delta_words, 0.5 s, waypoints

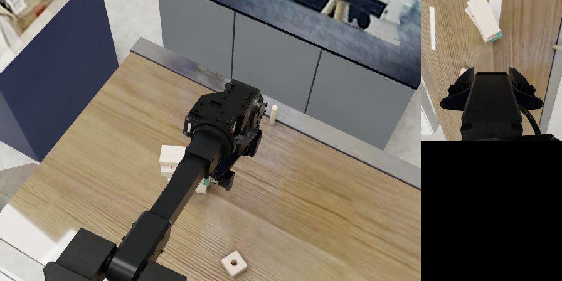R 33 703 365, -2 100 0, 55 1 84, 56. Camera 841, 0 87 50, 100 0 0

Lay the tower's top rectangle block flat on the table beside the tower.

R left 15 down 22 near 2 tipaway 1 ccw 26 tipright 1
